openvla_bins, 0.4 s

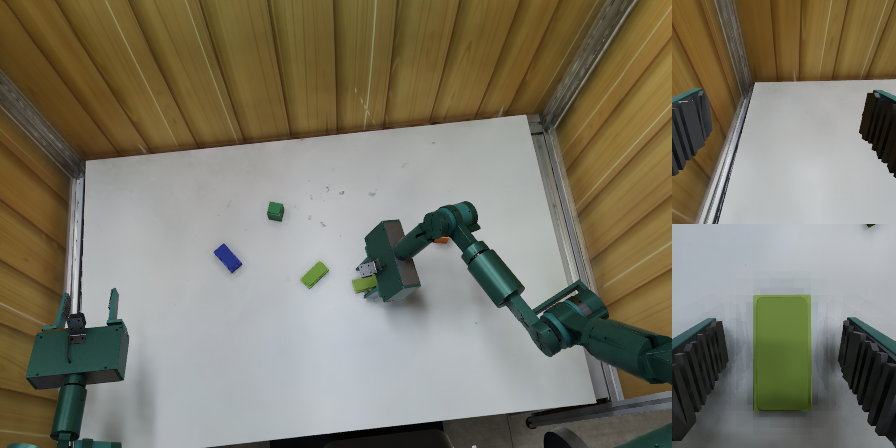R 69 129 1400, -39 43 81, -26 -90 35, 58. L -457 141 1158, -10 -75 66, 99 -9 5, 80. Camera 1385, -2 -35 -94

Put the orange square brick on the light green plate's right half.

160 96 96 128 118 150 183 128 128 128 128 128 128 253
